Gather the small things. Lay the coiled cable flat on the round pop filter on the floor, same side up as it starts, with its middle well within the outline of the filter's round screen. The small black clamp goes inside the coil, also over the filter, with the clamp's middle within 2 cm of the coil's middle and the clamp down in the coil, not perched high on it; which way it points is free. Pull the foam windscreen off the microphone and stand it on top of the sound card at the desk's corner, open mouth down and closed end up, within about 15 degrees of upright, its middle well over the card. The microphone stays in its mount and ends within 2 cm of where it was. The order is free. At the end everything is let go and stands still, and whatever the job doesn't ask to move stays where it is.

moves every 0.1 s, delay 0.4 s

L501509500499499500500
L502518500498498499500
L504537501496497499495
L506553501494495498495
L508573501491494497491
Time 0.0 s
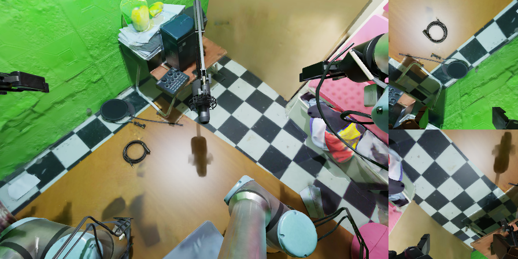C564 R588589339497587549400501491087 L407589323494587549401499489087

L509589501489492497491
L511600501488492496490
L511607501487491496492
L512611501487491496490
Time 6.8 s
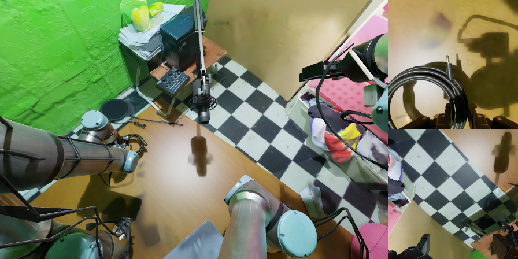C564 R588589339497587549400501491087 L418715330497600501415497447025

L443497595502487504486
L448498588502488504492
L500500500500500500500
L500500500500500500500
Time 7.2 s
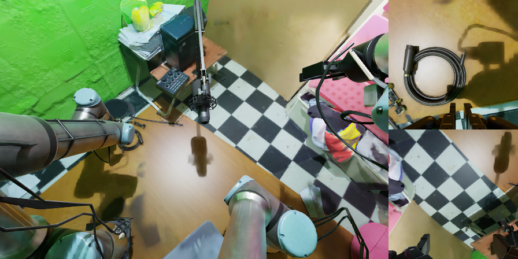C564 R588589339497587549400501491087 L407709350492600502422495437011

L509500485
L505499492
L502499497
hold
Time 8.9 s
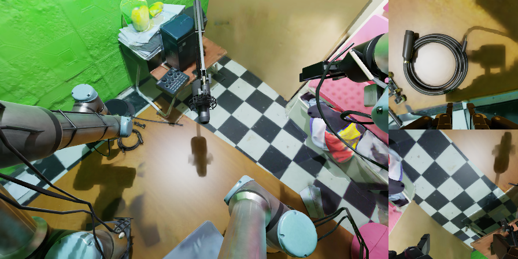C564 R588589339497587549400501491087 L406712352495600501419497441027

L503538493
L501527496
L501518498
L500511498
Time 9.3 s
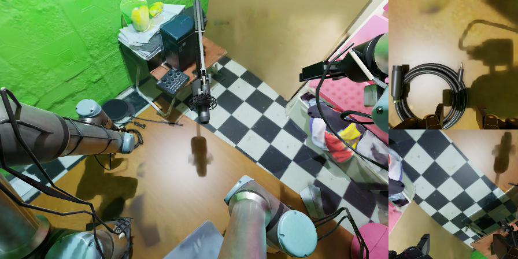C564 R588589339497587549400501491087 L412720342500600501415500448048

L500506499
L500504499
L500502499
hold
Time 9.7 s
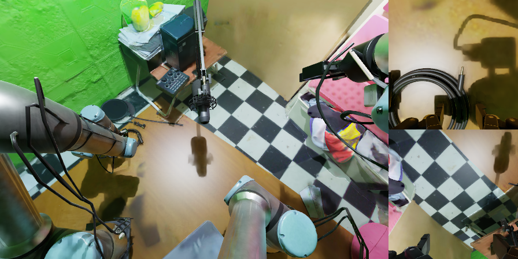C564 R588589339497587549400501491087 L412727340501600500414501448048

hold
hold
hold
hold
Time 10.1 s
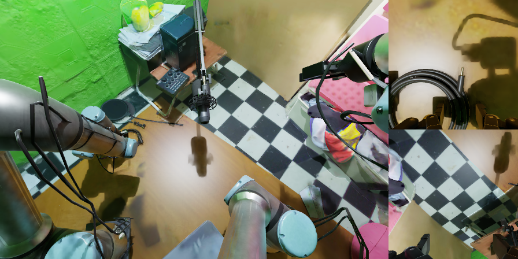C564 R588589339497587549400501491087 L412728340501600500414501449048

L500501500
hold
L500501500500500500460
L500501501500500500460
L500500501500500500460
hold
L500500501500500500463
L500500500500500500475
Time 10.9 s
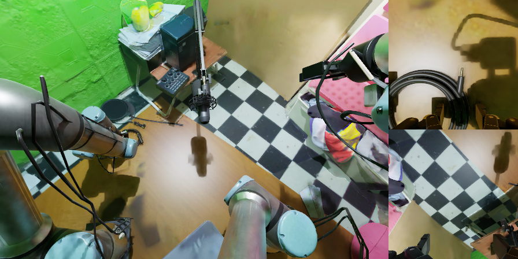C564 R588589339497587549400501491087 L412728340501600500414500449048

L500500500500500500475
L500500500500500500475
hold
hold
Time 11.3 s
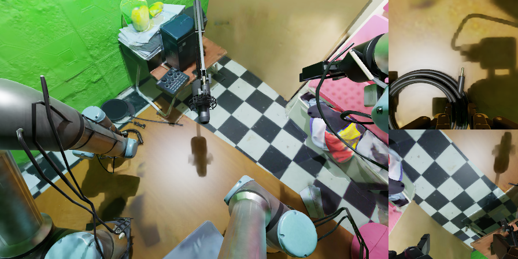C564 R588589339497587549400501491087 L412728340501600500414500449025

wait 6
L500491500500499501490
L500482500500498501490
L498464504501495503490
L496447507501492504490
L486443523502490505490
L477444539502488506490
L467457557502487506490
L459470570502487506490
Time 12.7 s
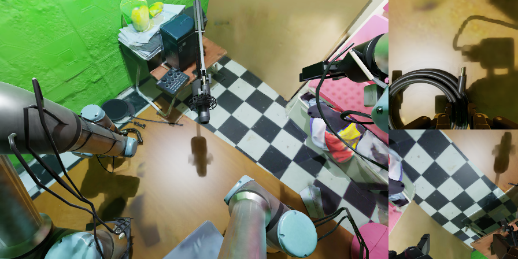C564 R588589339497587549400501491087 L412725340500600500415500447025

L455481578502487506490
L452490582502488505490
L453495579502489505490
L455497576502489505490
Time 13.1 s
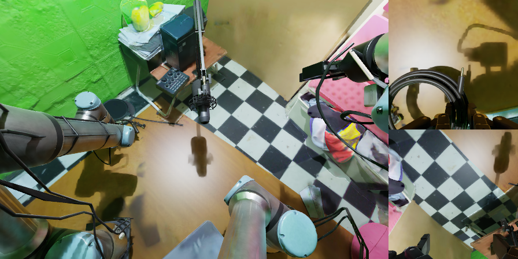C564 R588589339497587549400501491087 L408712348495600501420497440025

L462498562501491504490
L469499550501493503490
L479499533501495502490
L487499520501497501490
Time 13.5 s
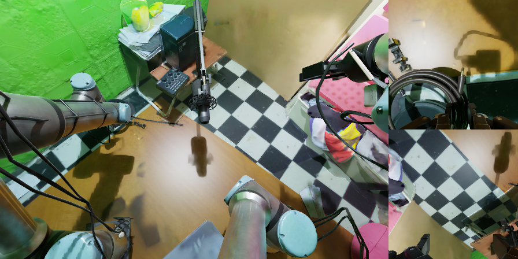C564 R588589339497587549400501491087 L397709367490600502427494432025

L493500511
L496500505
L498500502
hold
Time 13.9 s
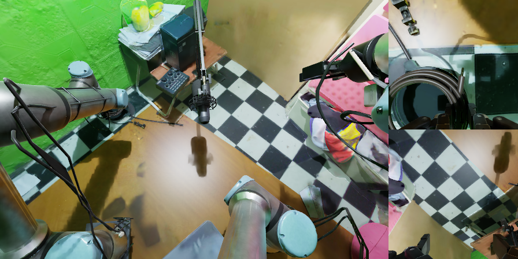C564 R588589339497587549400501491087 L389709380488599502432493427025

hold
hold
hold
hold
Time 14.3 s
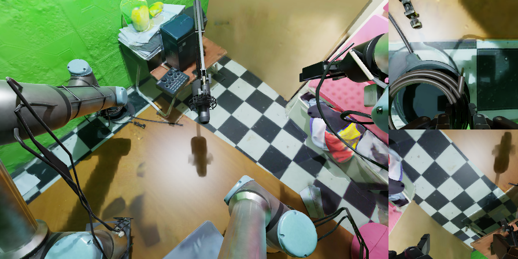C564 R588589339497587549400501491087 L388709382487599502432493427025

L500507500
L500514499
L499523498
L499530497
L499532497
L500531497
L500523497
L500516498
L500509498499500501516
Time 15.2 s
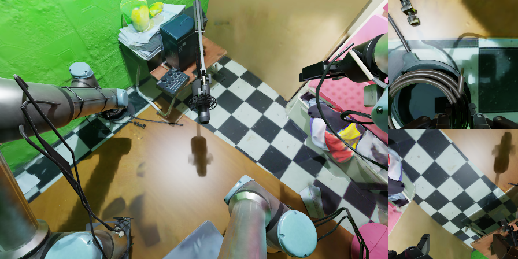C564 R588589339497587549400501491087 L388713382487599503433493426025

L500505498499500501516
L500503499499500500516
L501501499499500500516
L501501500500500500515
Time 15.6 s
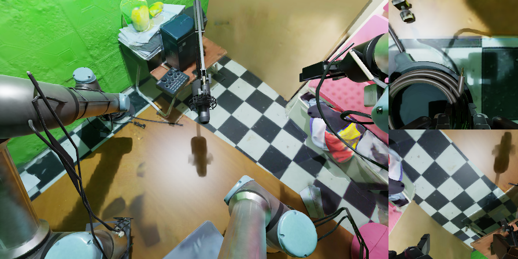C564 R588589339497587549400501491087 L388719382487599503433493426025

hold
hold
hold
hold
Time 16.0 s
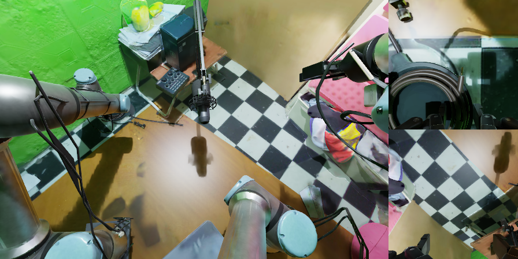C564 R588589339497587549400501491087 L387720381487599502433492426041

hold
hold
hold
hold
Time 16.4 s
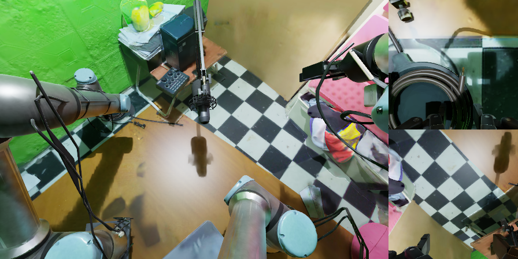C564 R588589339497587549400501491087 L388720381487599502433492426041

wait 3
L501490500
L502482500
L510464498500496498500
L518448497500491497500
L545455490500486495496
L568467484500481493500
L588483479500478492493
L600495475500476492490
L598502475500478492494
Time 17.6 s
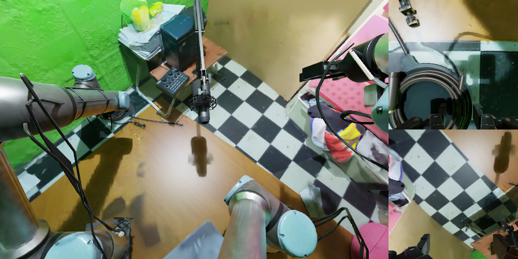C564 R588589339497587549400501491087 L390713381488599502435493424041

L593505477500479493495
L576505481500483494500
L560504485500487495500
L540502490501492497500
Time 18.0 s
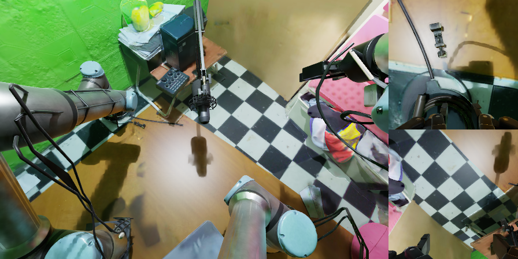C564 R588589339497587549400501491087 L408708377493600500449497414036

L524501494501495498500
L513500497
L507499499
L503499500
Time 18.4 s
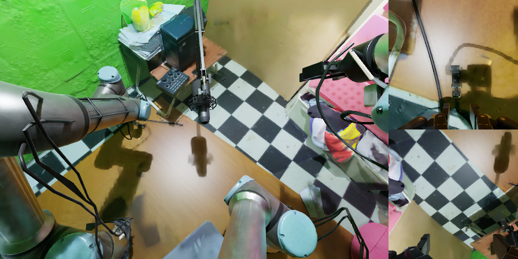C564 R588589339497587549400501491087 L428709372499600499462499408032

L502499501
hold
hold
hold
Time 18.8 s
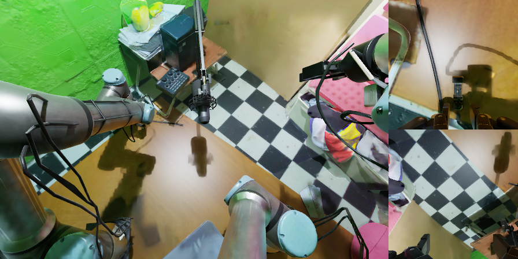C564 R588589339497587549400501491087 L432710371500600500465500406032

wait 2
L499506500
L499513500
L499526500500501500500
L499539499
L499547498
L499550498
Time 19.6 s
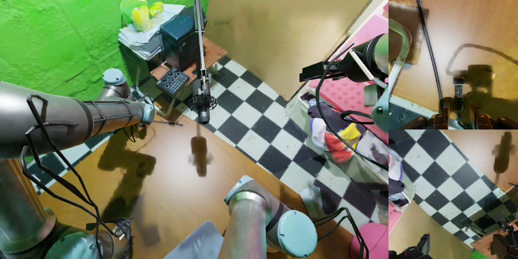C564 R588589339497587549400501491087 L432710371500600500465500406032

L499545497
L498539497
L498528498
L499518498
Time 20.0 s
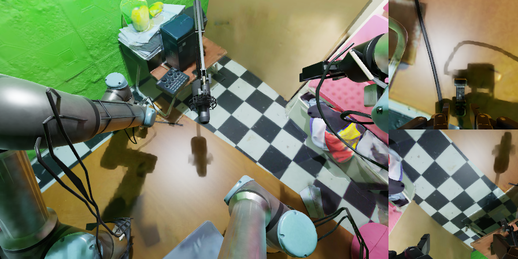C564 R588589339497587549400501491087 L433717371500600501464501407032

L499511498
L499506499
L499504499
L499503499
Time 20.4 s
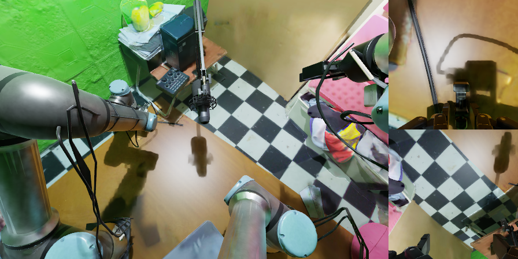C564 R588589339497587549400501491087 L433726371500600501464501407032

L499502499
hold
hold
hold
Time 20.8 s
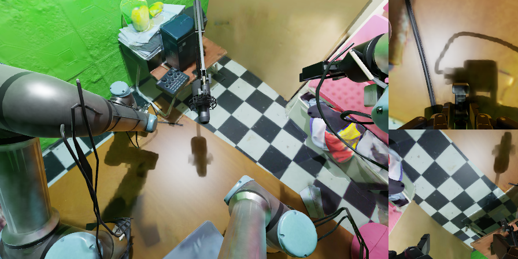C564 R588589339497587549400501491087 L432728371500600500464500407032

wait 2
L500500500500501500468
L500500500500501500468
L500500500500500500468
hold
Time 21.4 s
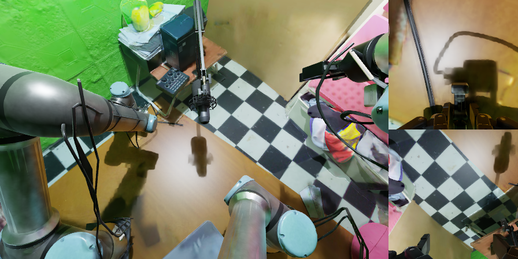C564 R588589339497587549400501491087 L432728371500600500464500407032

L500500500500500500479
L500500500500500500481
L500500500500500500481
L500500500500500500481
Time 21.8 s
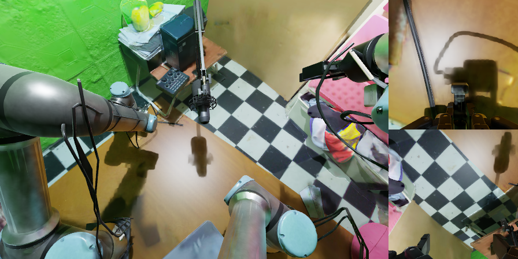C564 R588589339497587549400501491087 L432728371500600500464500407020

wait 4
L500493500
L500486500500500501490
L499470500500500502490
L499456501500500503490
L486447509501500505490
L473441518501500506490
L453452530501500506490
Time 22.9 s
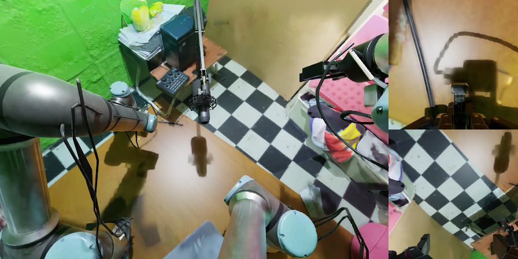C564 R588589339497587549400501491087 L432727371500600500464500407019

L437465540501500507490
L427478545501500506490
L422487548501501506490
L427494544501501506490
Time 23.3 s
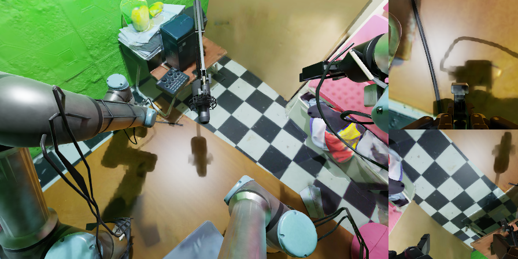C564 R588589339497587549400501491087 L429716372496600500464499407019

L433497540501501505490
L447499532501500504490
L458500525501500503490
L473500516
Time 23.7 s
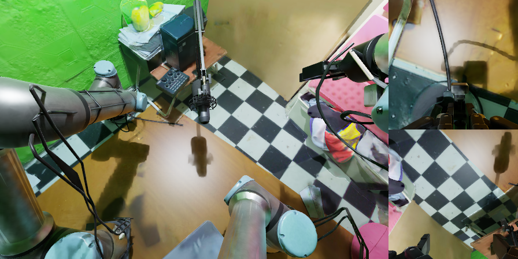C564 R588589339497587549400501491087 L413709382491600501464498407019

L483500510
L491500505
L496500503
L498500502
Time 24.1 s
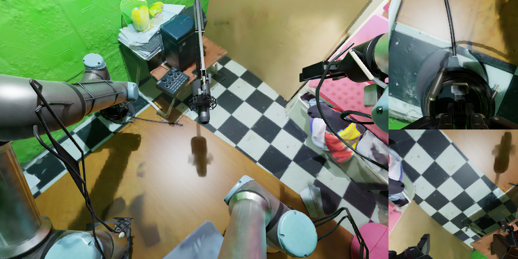C564 R588589339497587549400501491087 L400709391488599502464497407019

hold
hold
hold
hold
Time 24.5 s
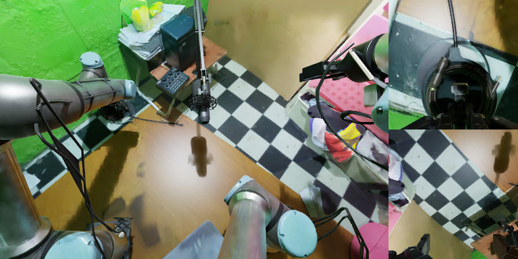C564 R588589339497587549400501491087 L397709392487599502464497407019

hold
L498507498
L496514497
L495523497
L494530497
L495531498
L495530499
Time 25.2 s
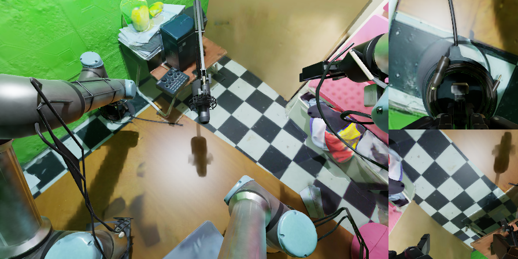C564 R588589339497587549400501491087 L396709393487599502464497407019

L497522499
L498515499
L499509499500500500515
L500504499500500500515
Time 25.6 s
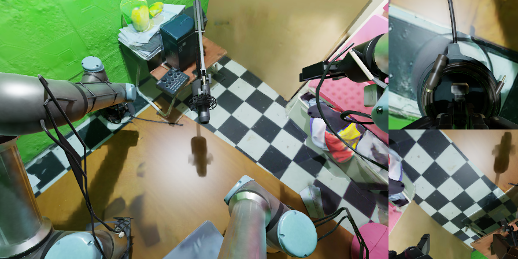C564 R588589339497587549400501491087 L395715392487599502464497407019

L500502499500500500515
L500500499500500500515
L500499499499500500512
hold
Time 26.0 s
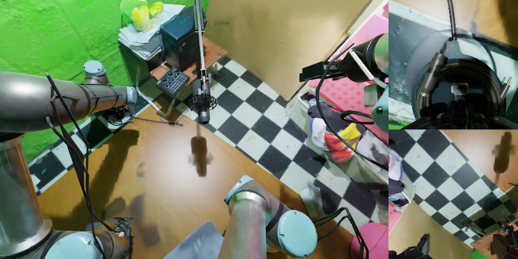C564 R588589339497587549400501491087 L394720392487599502464497407019

hold
hold
L500498502
L500498502
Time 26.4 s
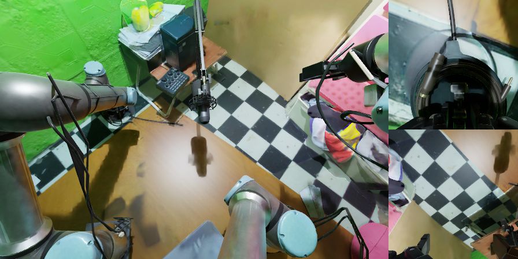C564 R588589339497587549400501491087 L394720392487599502464497407034

L500499502
hold
hold
hold
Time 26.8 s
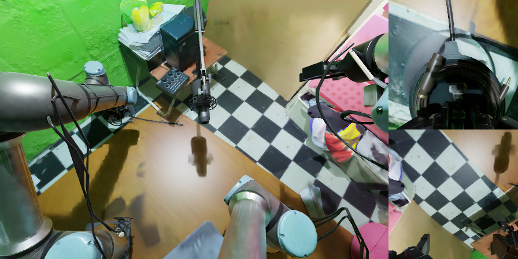C564 R588589339497587549400501491087 L394720392487599501464496407034

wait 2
L501492499
L503483499
L508468494501493497500
L513455488502485493500
L521445480504473488506
L526439474505463483506
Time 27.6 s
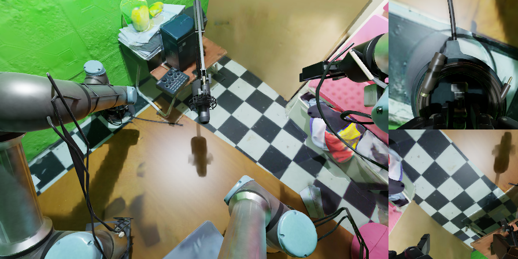C564 R588589339497587549400501491087 L394719392487599502464497407034

L529435469506455479509
L531434466506451477509
L533432465505448475509
L535431464505447475508
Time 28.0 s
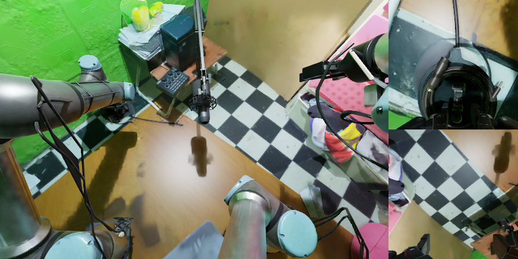C564 R588589339497587549400501491087 L397710390492600502474500403034

L540430464502447473510
L545428464500448471509
L555427465494451468512
L563426466489454465510
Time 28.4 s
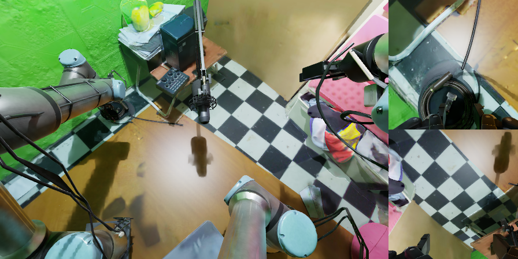C564 R588589339497587549400501491087 L404694383508599508514507401043

L574427469483461462513
L582428471478467460512
L588430473475473458514
L592431475473477456512
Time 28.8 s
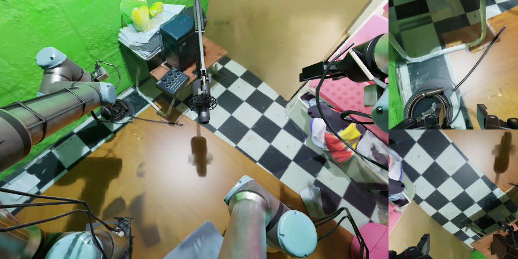C564 R588589339497587549400501491087 L415677375526595516555499416052

L594430478472479455514
L594430478472480455512
L594430479472481455513
L593432478472482455512
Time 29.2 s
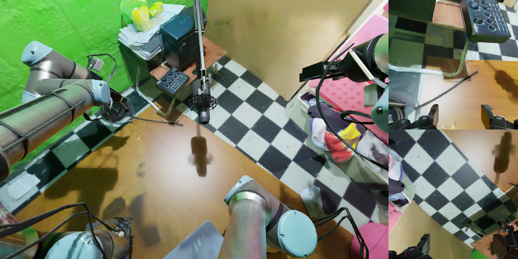C564 R588589339497587549400501491087 L434660368552584514571466438063

L585437479474484458511
L578443480476486461510
L562456482480489469507
L548466484484492476506
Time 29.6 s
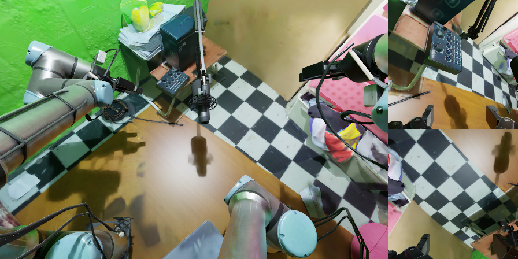C564 R588589339497587549400501491087 L457643364578562509560430462076

L532478487489495484500
L519488491493497490500
L510495494496499495500
L505499497497500498500
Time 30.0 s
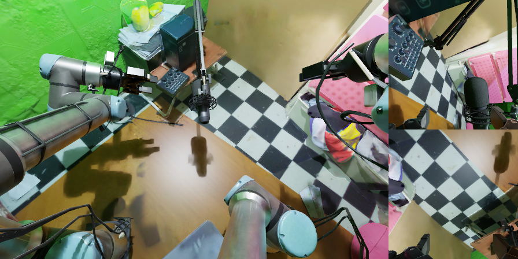C564 R588589339497587549400501491087 L476629361593536512537409484085

L503501498
L502501499
L501502499
hold
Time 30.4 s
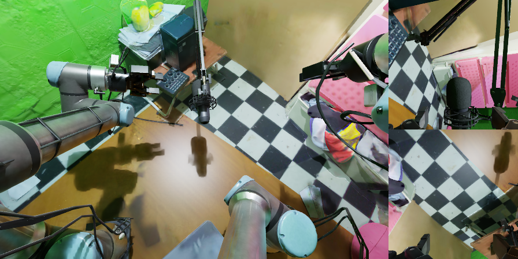C564 R588589339497587549400501491087 L482624358596526513528404491087

hold
hold
hold
hold
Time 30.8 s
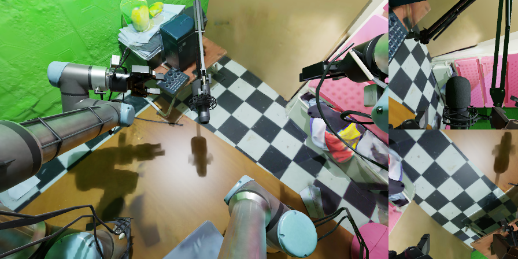C564 R588589339497587549400501491087 L482624358596526512527404492087

hold
hold
L508501502
L517503503
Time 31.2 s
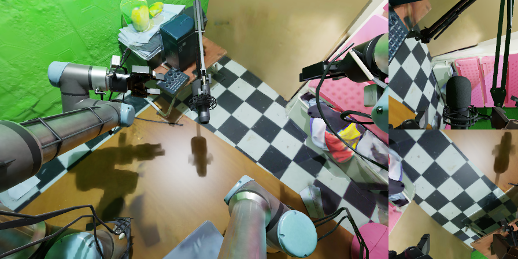C564 R588589339497587549400501491087 L482625358596526512527404493087

L536509506501499500500
L553512509
L568516511
L578519512
L577519511
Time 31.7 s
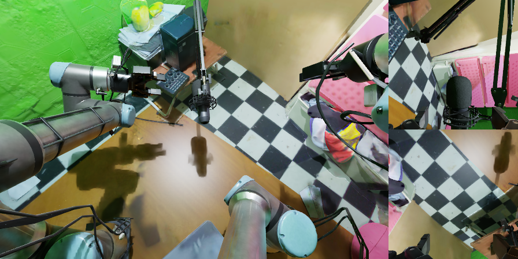C564 R588589339497587549400501491087 L484625358596526512527404493087

L574518510
L562515508
L551512507
L534508505
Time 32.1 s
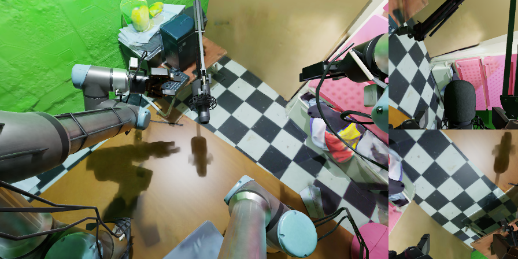C564 R588589339497587549400501491087 L498629360596527513528404492087

L521504503
L512502502
L506500501
L503500501
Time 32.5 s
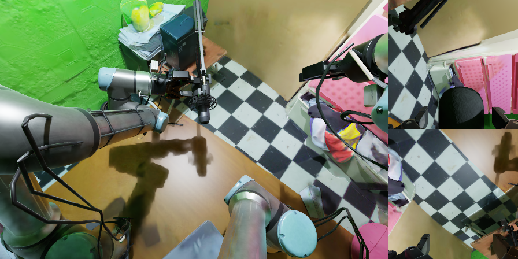C564 R588589339497587549400501491087 L514633363596527513528404492087

hold
hold
hold
hold
